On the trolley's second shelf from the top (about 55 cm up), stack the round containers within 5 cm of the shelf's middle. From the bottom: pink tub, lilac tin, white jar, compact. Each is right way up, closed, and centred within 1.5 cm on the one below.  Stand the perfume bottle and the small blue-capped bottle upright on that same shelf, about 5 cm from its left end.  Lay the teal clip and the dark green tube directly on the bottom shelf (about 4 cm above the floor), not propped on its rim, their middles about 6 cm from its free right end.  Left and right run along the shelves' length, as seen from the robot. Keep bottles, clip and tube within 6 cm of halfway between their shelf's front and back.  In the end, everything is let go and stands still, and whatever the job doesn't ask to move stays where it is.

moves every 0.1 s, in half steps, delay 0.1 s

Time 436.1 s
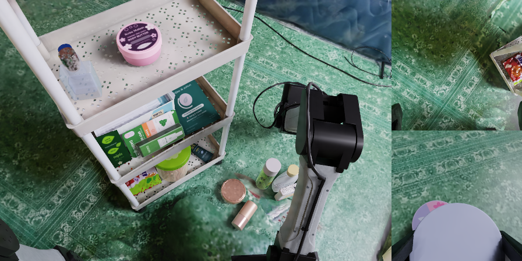C560 R601700379566561543557497418065 L392616325499589545600498506098

R533558572508484502500
R518546547506488502500
R511534531504492502500
R505514522504494502500
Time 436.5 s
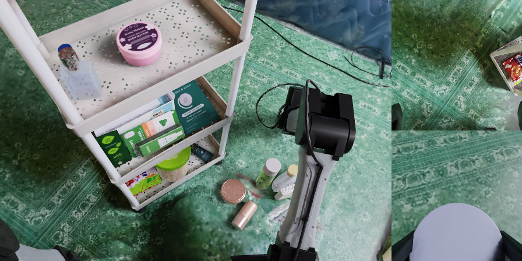C560 R605712386563561548561498421065 L392616325499589545600498506098

R507496524506496500500
R501482526510498500500
R495478528512498503500
R495478526510498502500
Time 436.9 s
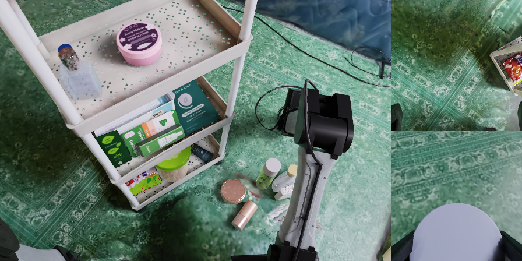C560 R605713386563562548562498421065 L392616325499589545600498506098

R497480524510498502500
R499480524510498500500
R499480524510498500500
R499480522508498502500
R499482522508498502500
R499482522508498502500
